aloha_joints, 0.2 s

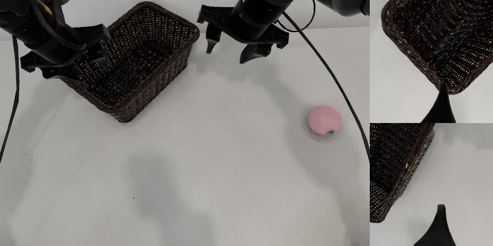R joints 28 109 -93 10 61 34, 393 -71 189, 21 27 -94, -16 -94 -31, 56. L joints -15 96 -78 -7 58 -24, 368 172 190, 26 -21 -94, 17 -95 26, 56. Camera 7 -10 606, 50 4 -87, -2 -100 -5
[-0.259, 1.671, -1.353, -0.115, 1.006, -0.426, 0.56, 0.491, 1.902, -1.628, 0.170, 1.072, 0.585, 0.56]

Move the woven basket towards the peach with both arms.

[-0.198, 1.671, -1.324, -0.117, 1.005, -0.573, 0.55, 0.534, 2.049, -1.832, 0.169, 1.120, 0.844, 0.56]
